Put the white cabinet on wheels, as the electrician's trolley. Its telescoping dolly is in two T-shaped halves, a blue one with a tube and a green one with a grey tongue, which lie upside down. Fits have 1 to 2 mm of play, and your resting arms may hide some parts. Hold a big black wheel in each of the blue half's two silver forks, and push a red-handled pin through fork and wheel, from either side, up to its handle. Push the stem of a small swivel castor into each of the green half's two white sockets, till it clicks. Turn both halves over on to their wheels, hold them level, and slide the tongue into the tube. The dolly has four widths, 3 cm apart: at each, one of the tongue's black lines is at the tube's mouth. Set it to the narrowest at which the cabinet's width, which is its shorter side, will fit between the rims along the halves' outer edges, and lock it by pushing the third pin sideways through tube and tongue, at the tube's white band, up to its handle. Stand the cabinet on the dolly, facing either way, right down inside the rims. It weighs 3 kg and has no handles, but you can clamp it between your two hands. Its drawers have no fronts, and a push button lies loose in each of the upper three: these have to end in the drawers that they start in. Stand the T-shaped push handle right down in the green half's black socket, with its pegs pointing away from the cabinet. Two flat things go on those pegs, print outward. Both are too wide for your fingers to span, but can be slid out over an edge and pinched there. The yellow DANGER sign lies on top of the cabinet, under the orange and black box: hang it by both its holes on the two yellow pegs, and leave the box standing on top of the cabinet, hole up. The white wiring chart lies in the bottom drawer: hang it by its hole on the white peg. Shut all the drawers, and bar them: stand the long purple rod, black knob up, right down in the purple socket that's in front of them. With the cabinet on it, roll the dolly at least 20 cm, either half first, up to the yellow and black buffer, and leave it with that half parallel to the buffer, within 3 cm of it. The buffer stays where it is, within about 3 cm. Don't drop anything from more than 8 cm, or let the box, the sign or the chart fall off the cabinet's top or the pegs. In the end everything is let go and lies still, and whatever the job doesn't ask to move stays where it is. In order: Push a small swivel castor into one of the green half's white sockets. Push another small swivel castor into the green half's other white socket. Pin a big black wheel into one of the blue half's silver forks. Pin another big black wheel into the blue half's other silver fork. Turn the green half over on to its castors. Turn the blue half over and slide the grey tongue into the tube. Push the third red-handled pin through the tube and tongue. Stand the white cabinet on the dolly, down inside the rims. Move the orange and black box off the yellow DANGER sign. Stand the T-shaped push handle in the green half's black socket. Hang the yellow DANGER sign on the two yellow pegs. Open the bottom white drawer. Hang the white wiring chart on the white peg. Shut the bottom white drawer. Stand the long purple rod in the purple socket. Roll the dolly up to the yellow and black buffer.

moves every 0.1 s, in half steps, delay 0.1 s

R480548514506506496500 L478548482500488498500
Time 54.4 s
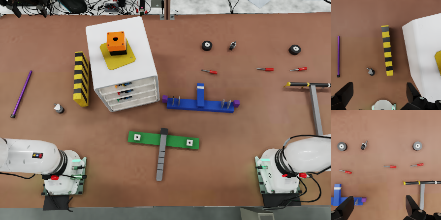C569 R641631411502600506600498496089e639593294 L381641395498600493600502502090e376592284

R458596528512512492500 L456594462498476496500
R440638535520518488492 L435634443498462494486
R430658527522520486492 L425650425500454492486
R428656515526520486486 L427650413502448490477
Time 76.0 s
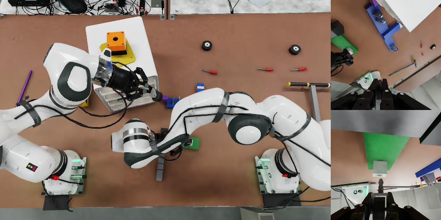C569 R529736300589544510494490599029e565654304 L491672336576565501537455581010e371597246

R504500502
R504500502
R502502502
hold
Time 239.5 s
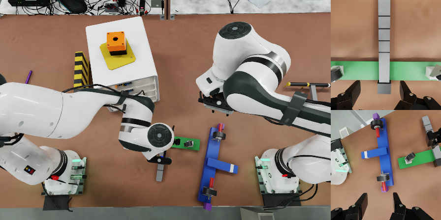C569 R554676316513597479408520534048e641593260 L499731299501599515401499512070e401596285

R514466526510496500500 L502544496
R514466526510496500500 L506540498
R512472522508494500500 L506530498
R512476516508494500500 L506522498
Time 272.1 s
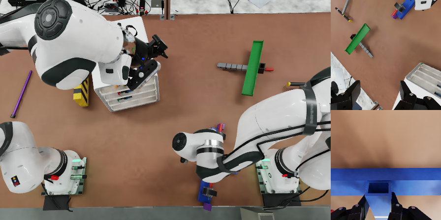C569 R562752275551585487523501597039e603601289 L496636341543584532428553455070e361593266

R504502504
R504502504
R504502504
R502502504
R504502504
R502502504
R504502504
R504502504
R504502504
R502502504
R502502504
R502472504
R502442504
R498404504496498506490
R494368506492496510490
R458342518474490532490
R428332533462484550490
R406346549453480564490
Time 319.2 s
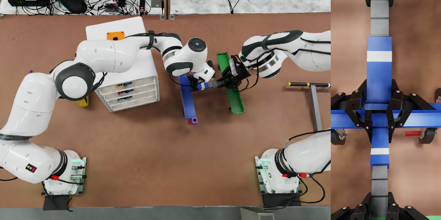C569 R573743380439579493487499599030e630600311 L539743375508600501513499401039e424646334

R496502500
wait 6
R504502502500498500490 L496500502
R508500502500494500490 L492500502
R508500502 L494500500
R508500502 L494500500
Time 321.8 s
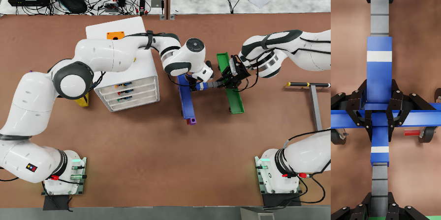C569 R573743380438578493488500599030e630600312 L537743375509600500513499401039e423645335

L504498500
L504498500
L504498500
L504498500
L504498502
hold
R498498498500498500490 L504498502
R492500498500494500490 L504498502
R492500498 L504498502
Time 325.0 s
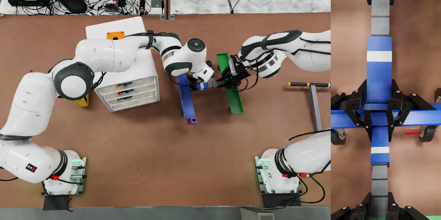C569 R573743380439579493488500599030e630600311 L538743375508600501513500401039e424645334

hold
hold
hold
hold
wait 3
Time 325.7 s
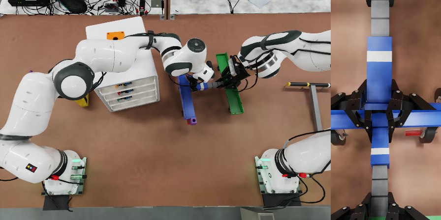C569 R572743380439579493488500599030e629600311 L538743375508600501513500401039e424645334

hold
R502500504500496500490 L498500502
R504500504500494500490 L494500502
R504500502500494500490 L494500500
R506500500 L494500500
R506500498500500500490 L496500496
R506500496500506500490 L496498496
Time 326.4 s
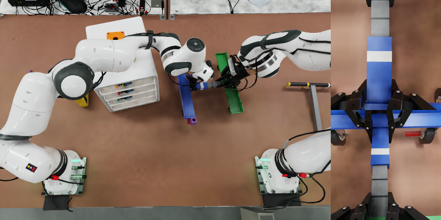C569 R572743381439579493487499599030e629600312 L538743376509600501513499401039e423645335

R506500496500508500490 L496498496
R506500496500506500490 L496498496
R508500496500502500490 L496498494
R508500496500498498490 L496498494
R508500498 L496498494
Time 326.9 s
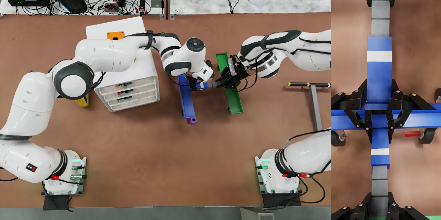C569 R572743381438578493488499599030e629600312 L538743376509600501513499401039e423645335

R508500498 L496496494
R508500498 L496496496
R508500498 L496496496
R508498498 L496496498
R508498498 L496496498
R508498500 L496496498
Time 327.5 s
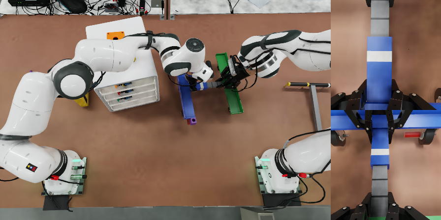C569 R572744380438578493487499599030e629600312 L538743375509600500513499401039e423645335

R508498500 L496496500
R508498502 L496496502
R508498502 L496496502
R510498502500500498490 L492496502
R514498502500496498490 L488496502
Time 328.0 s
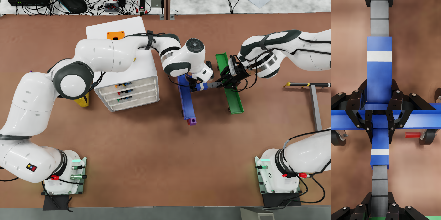C569 R572743380438578492487499599030e629600312 L538743375509600500513499401039e423645335

R512500502 L488496502
R512500502 L486498502
R510502502500504500490 L484498504
R512502502500512498490 L486500504
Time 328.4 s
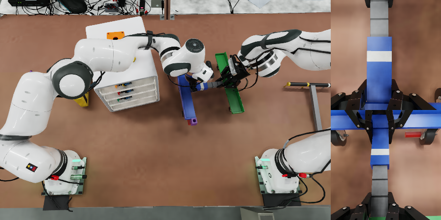C569 R572743380438578491485500599030e630600312 L538743375510599500514499401039e422644335

R512502502500512498490 L486500504
R512502502500512498490 L486500504
R510502500502508500490 L488500502
R508502500502504500490 L490502502
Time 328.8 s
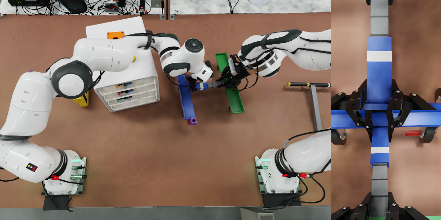C569 R573743381438578492486500599030e630600312 L537743375510600501514499401039e422644335

R506502498 L494502500
R506500498
hold
R498498496 L504502498
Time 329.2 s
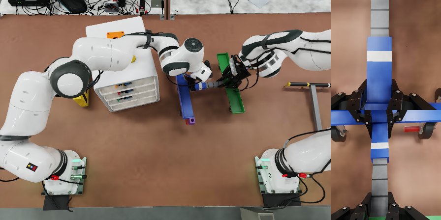C569 R574744381439579493488500599030e630600312 L536743375509600501513500401039e421643335

R496498496 L504502498
R496498496 L504502498
R496498496 L504502498
R496498496 L504502498
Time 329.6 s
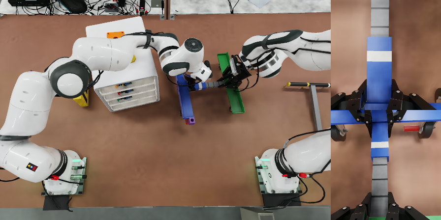C569 R574744381439579493488500599030e630600312 L535743375509600501513500401039e421643335

R494496498 L504502498
R494496498 L504502500
R494496498 L504502500
R494498500 L504502500
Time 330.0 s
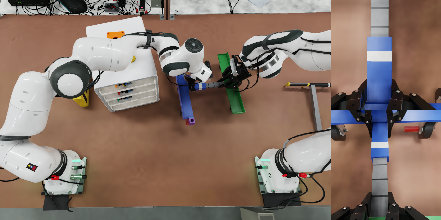C569 R574744380439579493488499599030e630600311 L536743375508600501513499401039e422643335

R494498500 L504502502
R494498500 L504502502
R496498500 L502502502
L502502502
L502502504
L502502504
L502502504
R494498500500496500490 L508502504
R490498500500494500490 L512502504
R486498500500494500490 L512502502
R484500500 L510502502
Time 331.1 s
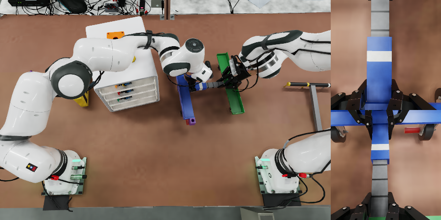C569 R573743380438579493487499599030e630600311 L536743375508600501513500401039e422643334

R488500500498502500490 L508502504
R492502502498508500490 L504504504
R496502502498508500490 L504504506
R498504500498506498490 L504506502
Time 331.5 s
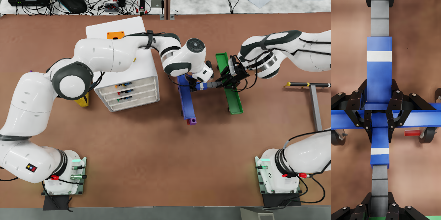C569 R572743380438578494488499599030e629600311 L537742375508600501513500401039e423643334

R500504498498500498490 L504506498
R500502498498498498490 L502504496
L502502496
L502502496
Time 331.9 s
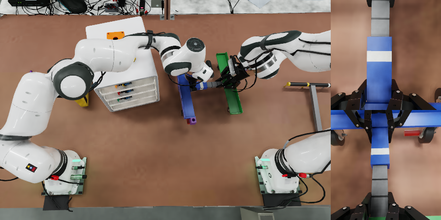C569 R572743380438579494489498599030e629600311 L537743375508600501513500401039e423644334

L502502496
hold
hold
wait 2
L498496504
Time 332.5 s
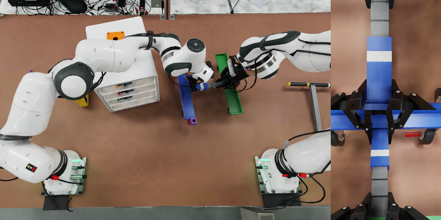C569 R571743380439579493488499599030e629600311 L538743375509600500513499401039e423645334

L498496504
L498496504
L498498502
L498498502
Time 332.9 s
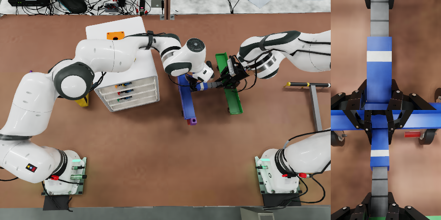C569 R571743380439579493488499599030e629600311 L538743375509600500513499401039e423645334

hold
R506502502498496502490 L494498502
R510502502498494502490 L490498500
R510502502500494502490 L488498502
R508504502 L486500502
R506506502500504500490 L486502504
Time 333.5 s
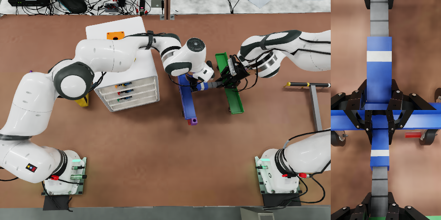C569 R572743380439579492486500599030e629600311 L538743375509600500513499401039e423645334

R506506502500510500490 L486502502
R506506502500510500490 L486502502
R506506502502508500490 L486502502
R506506502502504500490 L486502500
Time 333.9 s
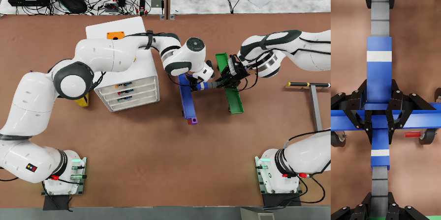C569 R572743380439579492487501599030e630600311 L538743375509600500514498401039e423645335

R506506502502500500490 L488502500
R506506502 L490502500
R506506502 L492500500
R504506502 L496498500
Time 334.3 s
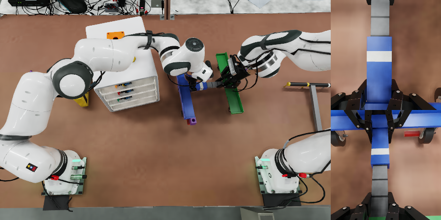C569 R572743380439579492488501599030e630600311 L537743375509600500513498401039e422644335

R504506502
R504504502
R504504502 L502498502
R502504500 L504498502
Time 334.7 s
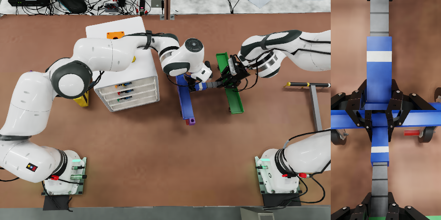C569 R572743380439579492488500599030e630600311 L536743375508600500513499401039e422644335

R502504500 L504498502
R500504500 L506498500
R500504500 L504498500
R498504498 L504498500
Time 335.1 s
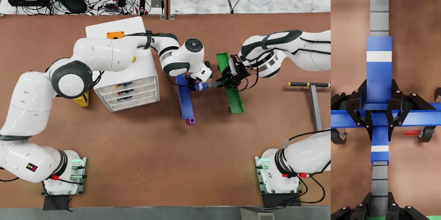C569 R573743380439579493488500599030e630600311 L536743375508600500513499401039e422643335

R494504498500496500490 L506498500
R488504498500494500490 L508498502
R488504498 L508498502
R488502498 L508498502
R488502498498502500490 L506496504
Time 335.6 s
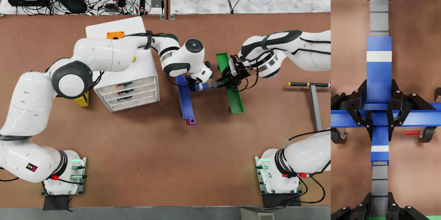C569 R573743380439579493487499599030e630600311 L536743375508600500513499401039e422643335

R488502500498508500490 L506496504
R488502500498508500490 L506496504
R488502498500506500490 L508498502
R490502498500500498490 L508498498
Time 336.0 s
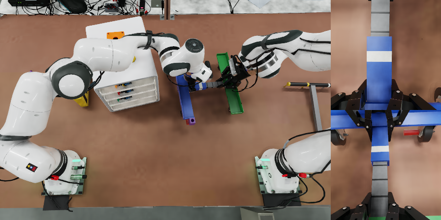C569 R573743380438578494489499599030e630600311 L536743375508600501513500401039e422643335

R490500498500498498490 L508498498
R488500498 L506496498
R488500498 L506496498
R488500498 L506496498
R490500498 L506496498
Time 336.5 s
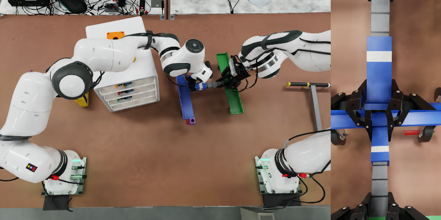C569 R572743380438578494489499599030e630600311 L536743375508600501513500401039e423643334

R492500498 L506498500
R496500500 L504498500
hold
hold
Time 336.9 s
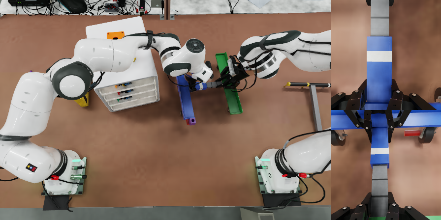C569 R571743380438578494488498599030e629600311 L536743375508600501513500401039e423643334

hold
L504502498
L504502498
R504504498498498498490 L506506498
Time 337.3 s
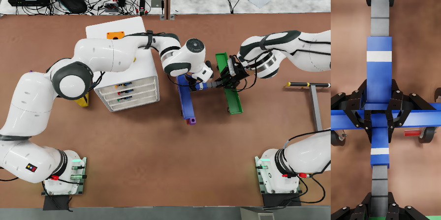C569 R571743380439579494488499599030e629600311 L537743375508600501513500401039e423644334

R506504500500498496490 L508510498498500494490
R510506500500498492490 L510516500500500492490
R512506502502500492490 L512520502500500490490
R510506502502500492490 L510516504500500490490
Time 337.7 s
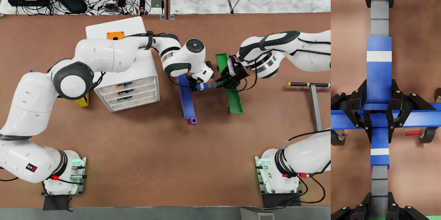C569 R572744380441580493487500599030e629600311 L538744375510600501514499401039e423645335

R512506502502500492490 L508518504502500490490
R514506500500500492490 L508518502502502490490
R514504500502500492490 L508518500502502490490
R514504500502500494490 L506518500504502490490
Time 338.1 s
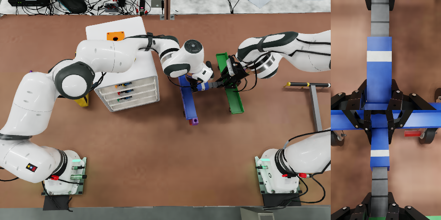C569 R573744381444582493487500599030e629600311 L540746375514599500514498401039e423646335

R514504500502502492490 L504518500504502490490
R514504498 L500514500504502492490
R512502496 L498512498504502494490
R510502496 L494510496
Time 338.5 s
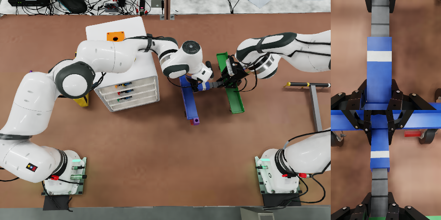C569 R574745381446584493487500599030e628600311 L542747376517599500514498401039e423647336

R512502496 L494510496
R512502496 L492510496
R512502496 L492510496
R512502496 L490510496
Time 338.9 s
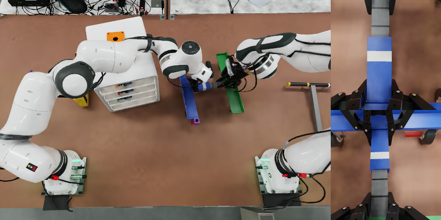C569 R574745381446584494488500599030e628600311 L542747376519598501514498401039e422647336

R510500496 L488508496
R510500498 L484506496
R510498498 L484506496
R510498498 L484506496
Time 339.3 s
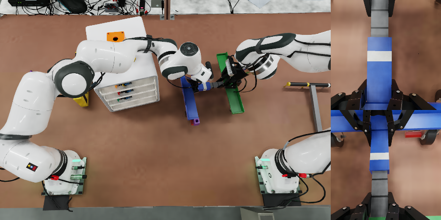C569 R574745381447584494488499599030e628600311 L543747376521598502513499401039e422647337

R510498498 L486506496
R508498496 L488506496
R504498496 L492504496
R502498498 L494504498
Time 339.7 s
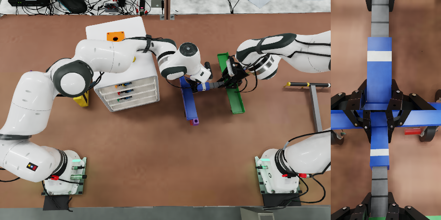C569 R575745381447585494488499599030e628600311 L542747376520598502513499401039e421646337

L496504498
R498498500 L496504500
R496498500 L496504500
R496498500 L498504500
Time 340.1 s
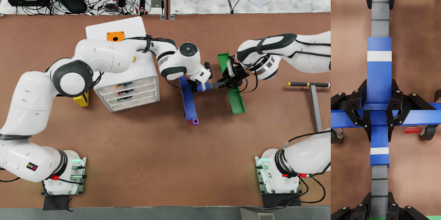C569 R576745381447585494488499599030e628600310 L541747376520598502513499401039e421646337

R496498500 L498504500
R496498500 L498504500
R496498500
R496498500
R496498500
R496498500500498502540
R496496500500498502540
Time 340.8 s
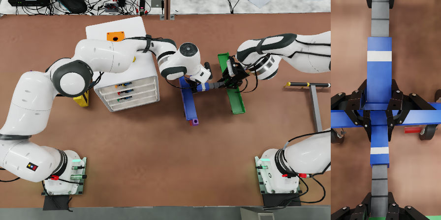C569 R576745381447585494488499599030e628600310 L541747375519598502514499401039e421646337

R496496500500498502540
R498498500500498502530
R498500500500500502517
hold
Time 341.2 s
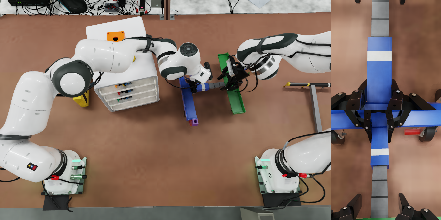C569 R575744381447585494488499599068e628599310 L541748375519598502514499401039e421646337

R500504500
R500504500
R502504500
R502504500
R500504500
R500504500
